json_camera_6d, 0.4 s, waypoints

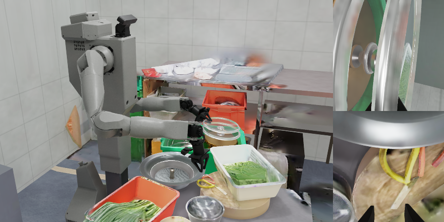R 182 294 1629, 20 94 29, 63 -35 70, 28. L 289 69 2123, 70 55 -45, 29 -80 -52, 13. Base. Camera 1010, 0 -94 -34
{"right": {"position": [0.182, 0.294, 1.629], "rotation": [-0.753, -0.042, 0.656, 0.627, -0.348, 0.697], "gripper": 0.028}, "left": {"position": [0.289, 0.069, 2.123], "rotation": [0.652, -0.235, 0.721, 0.289, -0.802, -0.523], "gripper": 0.013}, "base": [0.000, 0.000, 0.000]}

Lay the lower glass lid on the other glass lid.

{"right": {"position": [0.182, 0.295, 1.627], "rotation": [-0.752, -0.038, 0.658, 0.627, -0.346, 0.697], "gripper": 0.028}, "left": {"position": [0.288, 0.071, 2.125], "rotation": [0.652, -0.234, 0.721, 0.296, -0.797, -0.526], "gripper": 0.026}, "base": [0.000, 0.000, 0.000]}
